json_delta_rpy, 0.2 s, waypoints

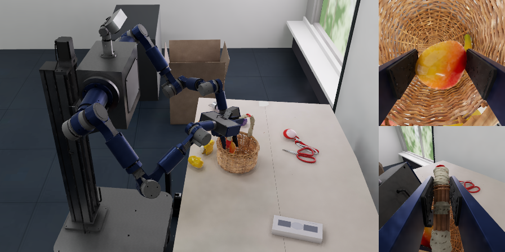R 548 19 252, 61 73 -30, 77 -64 1, 19. L 521 43 86, 24 -22 -94, -68 -73 0, 58. Camera 504 -1558 1290, -9 82 -56, 99 11 0

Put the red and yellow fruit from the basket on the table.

{"right": {"position": {"x": 0.1, "y": 0.0, "z": 0.0}, "grip": 0.00}, "left": {"position": {"x": -11.2, "y": 21.3, "z": 40.1}, "rotation": {"roll": -0.1, "pitch": 0.0, "yaw": 0.3}, "grip": 0.20}}
